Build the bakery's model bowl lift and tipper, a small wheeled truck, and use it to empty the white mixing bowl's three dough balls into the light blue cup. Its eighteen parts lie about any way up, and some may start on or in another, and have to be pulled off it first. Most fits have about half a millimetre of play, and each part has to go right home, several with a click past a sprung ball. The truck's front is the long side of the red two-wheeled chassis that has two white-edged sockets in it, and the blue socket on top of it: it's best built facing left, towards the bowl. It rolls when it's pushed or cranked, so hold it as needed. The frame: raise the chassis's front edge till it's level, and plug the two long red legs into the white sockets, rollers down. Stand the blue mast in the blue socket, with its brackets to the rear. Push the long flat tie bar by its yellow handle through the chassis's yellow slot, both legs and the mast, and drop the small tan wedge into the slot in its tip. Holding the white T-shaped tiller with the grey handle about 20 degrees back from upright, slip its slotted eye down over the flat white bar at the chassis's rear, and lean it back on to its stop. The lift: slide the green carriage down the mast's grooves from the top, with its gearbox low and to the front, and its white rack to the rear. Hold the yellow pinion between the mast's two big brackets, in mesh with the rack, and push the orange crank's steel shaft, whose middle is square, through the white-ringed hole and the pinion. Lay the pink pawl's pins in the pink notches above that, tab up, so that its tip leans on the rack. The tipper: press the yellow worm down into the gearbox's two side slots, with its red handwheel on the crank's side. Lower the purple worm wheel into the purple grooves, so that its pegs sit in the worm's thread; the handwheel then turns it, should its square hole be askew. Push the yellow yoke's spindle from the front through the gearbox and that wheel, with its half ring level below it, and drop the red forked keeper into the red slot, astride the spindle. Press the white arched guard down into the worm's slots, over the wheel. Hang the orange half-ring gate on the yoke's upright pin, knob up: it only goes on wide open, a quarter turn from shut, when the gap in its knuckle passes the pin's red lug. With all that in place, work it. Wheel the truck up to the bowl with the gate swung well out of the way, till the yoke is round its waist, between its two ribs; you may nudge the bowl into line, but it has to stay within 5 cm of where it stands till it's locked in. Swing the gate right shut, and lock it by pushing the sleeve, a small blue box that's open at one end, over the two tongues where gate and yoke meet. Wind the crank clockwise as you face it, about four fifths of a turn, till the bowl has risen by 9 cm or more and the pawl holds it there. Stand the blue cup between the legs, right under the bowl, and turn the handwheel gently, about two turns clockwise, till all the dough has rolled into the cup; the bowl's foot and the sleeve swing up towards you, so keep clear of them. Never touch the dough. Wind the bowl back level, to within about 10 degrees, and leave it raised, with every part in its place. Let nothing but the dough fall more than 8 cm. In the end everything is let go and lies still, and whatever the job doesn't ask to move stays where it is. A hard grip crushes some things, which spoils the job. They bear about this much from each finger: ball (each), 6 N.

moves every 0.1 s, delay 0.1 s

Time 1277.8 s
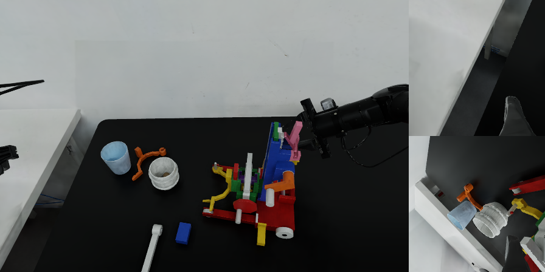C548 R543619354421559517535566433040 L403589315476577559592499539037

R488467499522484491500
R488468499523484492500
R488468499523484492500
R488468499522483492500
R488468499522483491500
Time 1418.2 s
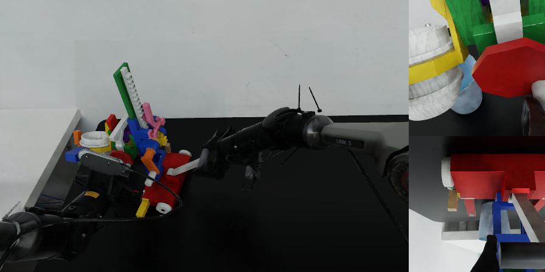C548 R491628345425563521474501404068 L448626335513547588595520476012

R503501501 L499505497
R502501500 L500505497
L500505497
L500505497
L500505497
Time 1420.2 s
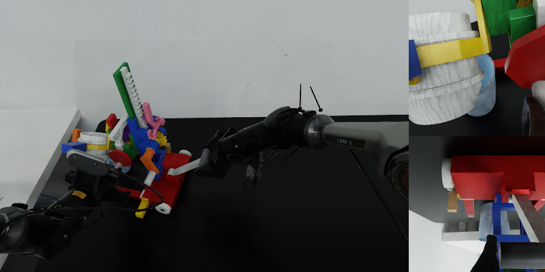C548 R492628345425563520474500403068 L441627337517545588594519471012

R499500499 L488466512507498500500
R498500499 L492464512508498499500
R497499499 L495464511508499499500
R496499498500500501490 L498463510509499499500
R496499498 L501463510509500499500
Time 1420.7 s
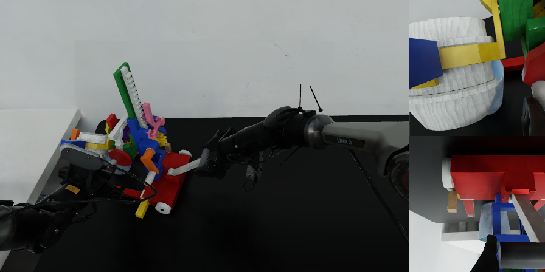C548 R492628345425563520474500403068 L439624338517547587594519472012

R495498498 L504463509509501500500
R495498497 L506463508509501500500
R494498497 L508465507509501500500
R493497497 L510469506508501500500
R493497497 L512470506508502500500
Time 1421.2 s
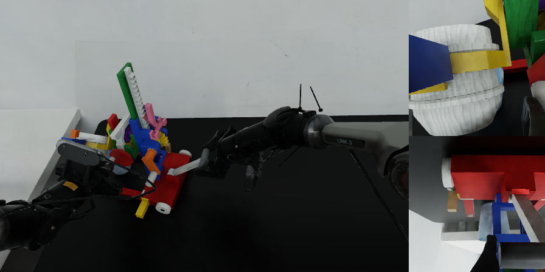C548 R492628345425563520474501403068 L439621337516548586594518472012

R494497497 L512471507509502501500
R495498498 L510475506508502501500
R495498498 L508477505508502501500
R496498499 L508480504507502501500
R496498499 L508480504507502501500
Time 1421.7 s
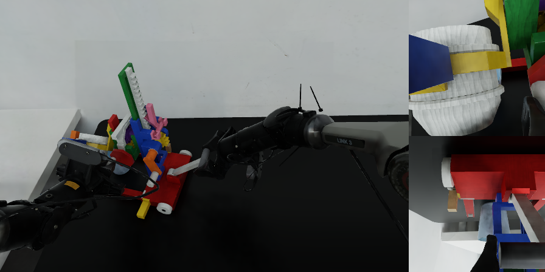C548 R492628345425563520474501403068 L440621336515549586595518474012

R496499499 L508480504507502501500
R496499499 L508480504507502500500
R496499499 L508479504507502500500
R497498499 L508479504507502500500
R497499499 L508479504507502500500
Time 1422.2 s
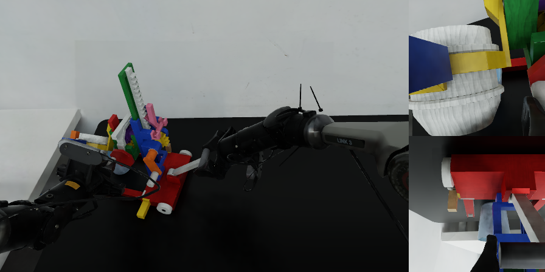C548 R492628345425563520474501403068 L440621336514549586595518474012

R497499499 L507481505507503500500
R497499498 L506483505506503500500
R497499498 L505485505506502500500
R497499498 L505487505505502500500
R497499498 L505488505505502501500
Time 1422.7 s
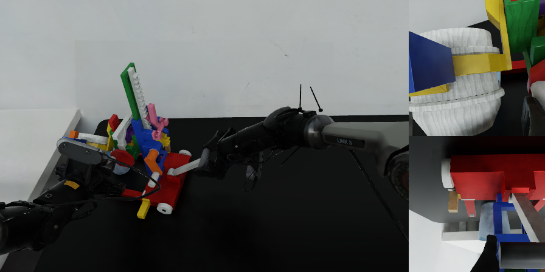C548 R492628345425563520474500404068 L441620336514549586595518474012

R497499498 L504489505505502500500
R497499498 L504490505504502500500
R497499498 L504490505504502500500
R497499498 L504490505504502500500
R497499498 L504490505504502500500
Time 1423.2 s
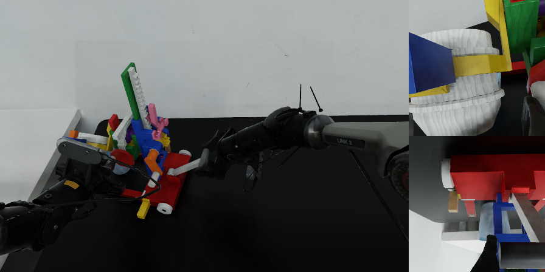C548 R492628345425563520474500404068 L441619336514548586595518474012

R497499498 L504490505504502500500
R496498498 L507492503505502500500
R496498497 L511493501505503501500
R495497497500498501490 L514492500504504501500
R493497496 L517491500503504501500
R493497497 L519493500502505501500
R494497497 L520496499501505502500
R494497497 L519501498499504502500
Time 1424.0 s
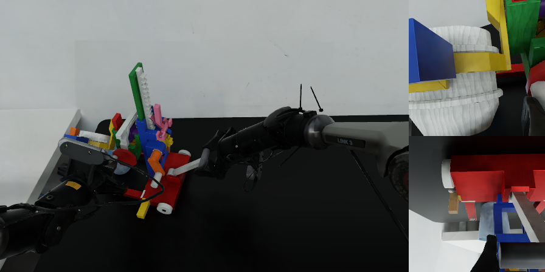C548 R492627345425563521474500404068 L443618335514547587595519475012

R494497497 L519506496498504502500
R494498497 L517508496497504501500
R493498498 L516511496497504501500
R493498497 L515514495496504501500
R493498498 L516517495495505501500
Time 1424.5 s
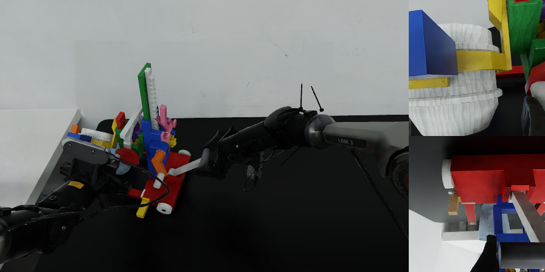C548 R492627345425563520474500404068 L444617335513546588595520476012

R493498498 L516518495495505502500
R495499498 L514517495495504501500
R497500499500500500490 L512517495496504501500
R496500499 L512518496495504501500
R496500499 L512517496495504501500
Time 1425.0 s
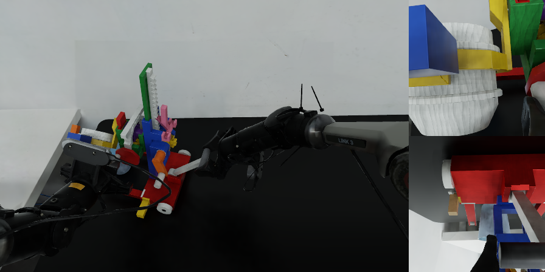C548 R492627345425563520474500404068 L445616335512544589595520477012

R496499498 L512517496494504501500
R496499498 L513517496494505501500
R496500498 L513517496494505501500
R495500498 L512517496494505501500
R495499498 L512517496494505502500
R496500498 L512517496494505502500
R495499498 L511512495495505502500
R493498497500499501490 L509507495495506501500
R493498497 L513511492493506502500
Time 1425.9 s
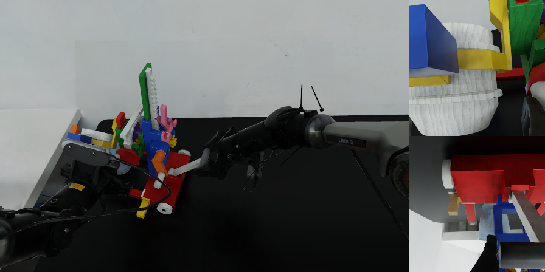C548 R492627345425563520474500404068 L445616335512544589595520477012

R492498496 L517516490491506502500
R493498497 L518519489491506504500
R493498497 L518523488491505504500
R494499497 L518528487490505504500
R494499498 L518532486489505503500
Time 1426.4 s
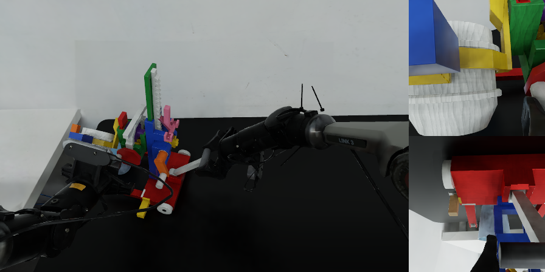C548 R493627345425563520474500403068 L446616334512544589596519478012

R494499498 L517535486488505502500
R494500498 L516539485487505502500
R495500499 L515542485487505503500
R495501499500500500490 L515545485486505503500
R496501499 L515546485485506503500
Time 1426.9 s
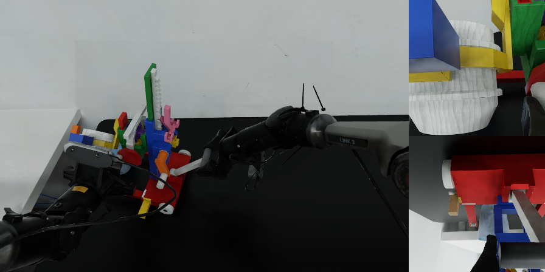C548 R493627345425563520474500403068 L446616334510542590596519481012

R495502500 L515546484485506502500
R496503500 L515545484485506501500
R496506500 L514544485485506501500
R496508500 L513543485485505501500
R497510501 L513541486486505501500
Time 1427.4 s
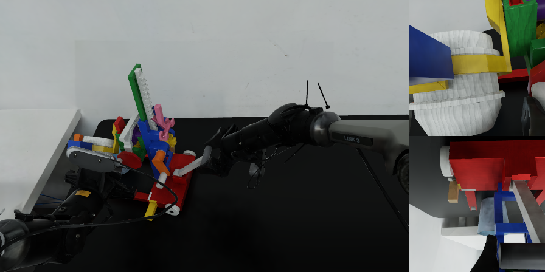C548 R493625345424562520475501403068 L445620334508542590596520482012

R497511501499501498490 L511539486486505500500
R498511501 L510537487487505500500
R498512501 L507533488489504500500
R499512502 L505532490490504501500
R499512502 L501528491491503501500
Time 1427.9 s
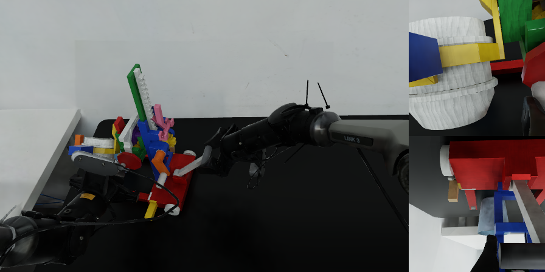C548 R493625345424562520475501403068 L446625334510545589596519480012

R500512502499502498490 L496524493492501500500
R501512502499502498490 L491521494493499500500
R502512502499501498490 L489520495494498500500
R503513502499501497490 L489519495494498500500
R502512502 L491516496494499500500
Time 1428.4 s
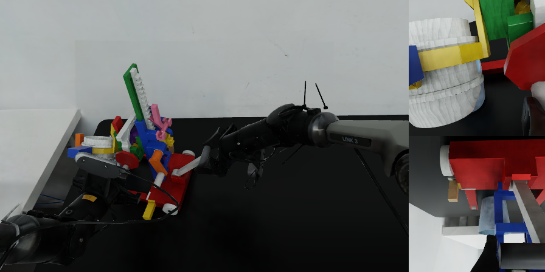C548 R492625345424562521474501403068 L447626334513545589595520476012

R502511501 L492513497495499500500
R501510500499501498490 L493511498496499500500
R502510500 L494511498496499500500
R502511500 L494512498496499500500
R502511500 L494512498496498500500
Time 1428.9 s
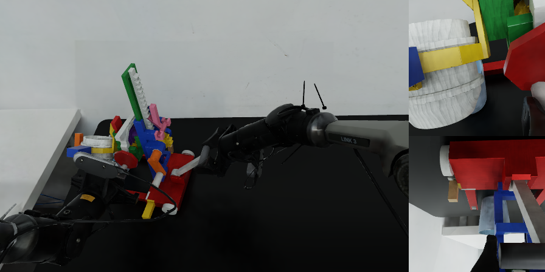C548 R492625345424562521474501403068 L446626335514544589595520475012

R502510500 L494512497496498500500
R503511500 L494512497496498499500
R503511500 L494512497495498499500
R502510500 L495511497496498500500
R503510500 L495510497496498500500
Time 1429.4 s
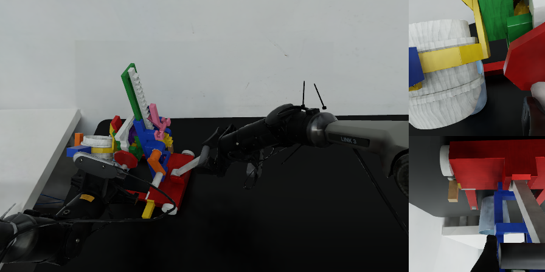C548 R492625345424562521474501403068 L446626335514544589595520475012

R503510500 L496510497496498500500
R503511500 L496509497496498500500
R503510501 L497509497496499500500
R504509500 L497508497496499500500
R504509500 L498507497497499500500
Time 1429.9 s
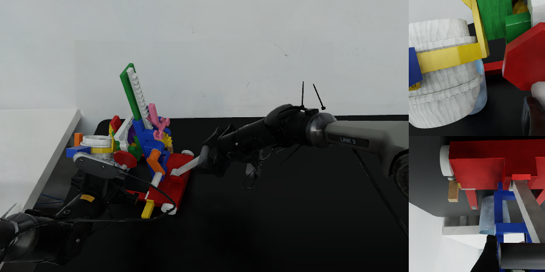C548 R492625345424562521474501404068 L446626335514544589595520475012

R504510500 L498506497497499500500
R504510500 L498506497497500500500
R504509500 L498506497
R504510500 L499505497
R504509500 L499504497
R504509500 L499504498
R505509500 L500504498
R505509500 L500503497
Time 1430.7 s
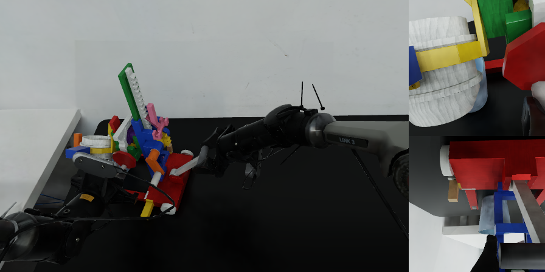C548 R491625345424562521473501404068 L445627335513545588595519476012

R505509500 L500503498
R505509500 L500503498
R505509500 L500502498
R505509500 L500502498
R505509500 L500502498
R504509500 L500498501501500500500
R504509501 L500495504502500499500
R503509501 L500494506503500499500
R503509501 L500493507503500499500
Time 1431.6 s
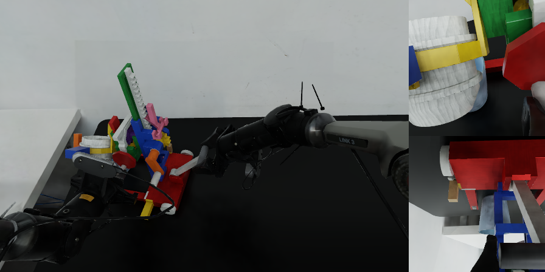C548 R491625345424562521473501404068 L445627335514545588595519476012

R503509501 L500493507503500499500
R503508501 L500492508504501499500
R502508501 L500492509504501499500
R502508501 L500492509503500499500
R503508501 L501491509504500500500
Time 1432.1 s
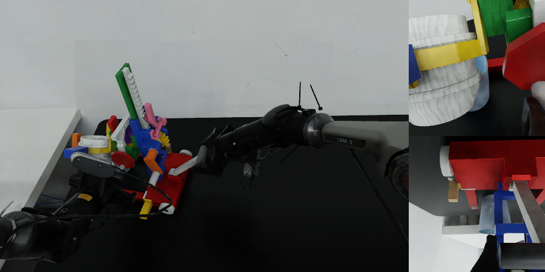C548 R490625345424561521473501404068 L444627335514546588595518476012

R503508500 L501491509504500500500
R503508500 L500493507503500500500
R504508500 L500496505502500500500
R504509500 L501497504
R504508500 L501497504
R504508500 L501497505
R504508500 L501496505
R504509500 L502496504
R505509500 L502496504
R504508500 L502496505
R504508500 L501496504
R504508500 L501497504
R505508500 L501494505
R505508500 L502492506504500499500
R505509500 L502490508505500499500
R505509500 L503487510506501499500
R505508500 L503487511505501499500
R505508500 L503488511505500499500
R505508500 L503488511505500499500
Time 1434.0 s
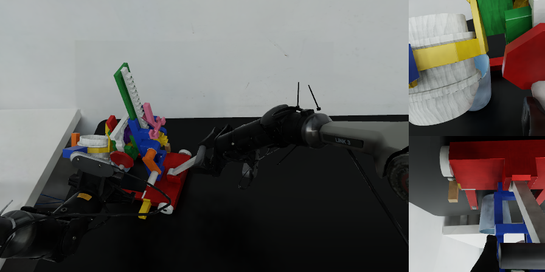C548 R490625345424561522473500404068 L444628336514546588595518476012

R505508500 L503488512505500499500
R505508500 L503490510504500499500
R505508500 L503493508503500499500
R504508500 L502495506
R504508500 L502497504501500499500
R504508500 L502497505
R505507500 L502497505
R505508500 L502496505
R505508500 L502496505
R505508500 L502497505
R504507500 L502497505
R504508500 L502497505
R505508500 L502496505
R505507500 L502497505
R505507500 L502494506503500499500
R504508500 L502490507504501499500
R505508500 L503487509506501499500
R505507499 L504484512507501499500
R505507500 L504484512507501499500
R505508499 L504485512507500499500
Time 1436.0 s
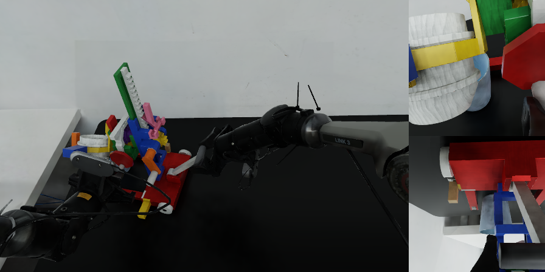C548 R490625345424561522473500404068 L444628336514546588595518475012

R505508499 L504485513507500499500
R505507499 L505484513507501499500
R505507499 L505487511505501499500
R505507499 L504490509504500499500
R504507499 L503492507503500499500
R504507499 L503494506
R504507499 L503497504501500499500
R504507499 L502497504
R504507499 L502497504
R504507499 L502497504
R504507499 L502497504
R504507499 L502497504
R504507499 L502497504
R504507499 L502497504
R504507499 L502497504
R504507499 L502497504
R504503501500500499490 L495499503501499500500
R504498502500501500490 L489502503
R505499503 L487502505
R506501503 L485501506502497500500
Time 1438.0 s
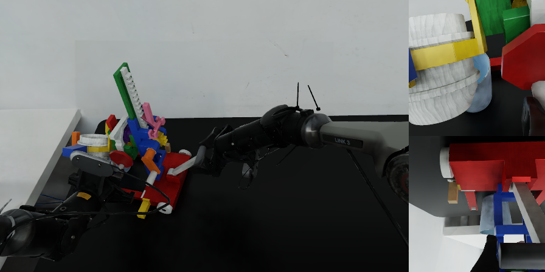C548 R490625345424562522473500404068 L443628336515546588595519474012

R506500503 L485500507502496500500
R506500503 L486499509502496500500
R506499503 L485497509502496499500
R506499503 L484495509502496499500
R505498503 L484492509503496498500
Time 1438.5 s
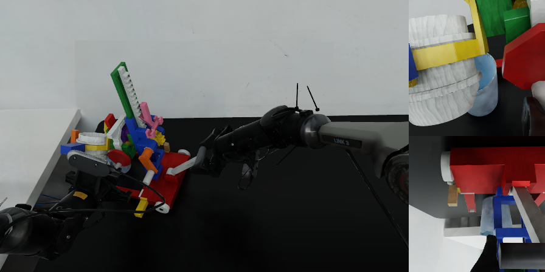C548 R490626345424562522472500404068 L441628337516544588594521473012

R505497502 L485490510503496498500
R504497502 L485488510504496498500
R503497502 L484486510504496498500
R502496502 L484483511505496498500
R502496501 L484481511505495498500
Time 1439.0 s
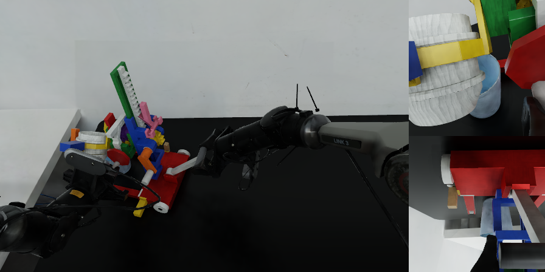C548 R490627345425562521472499404068 L440627338518544588594520471012

R502495501 L484479511506495499500
R501495501 L485477511506496499500
R500494501 L486475511507496499500
R500494500 L487473511507496499500
R499494500 L489471511508497499500
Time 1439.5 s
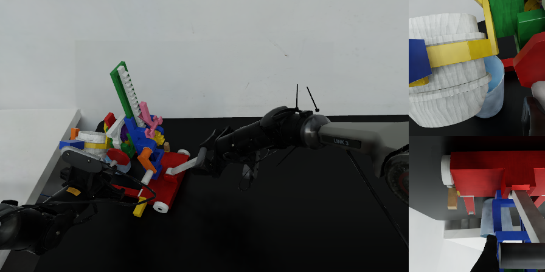C548 R490627345425562521472499404068 L439626338518545587594520471012

R498494500 L490470511509497498500
R498493499501499501490 L493468511509497498500
R498493499 L495467510509498499500
R497493499 L496470509508498499500
R497493499 L497475507508498499500
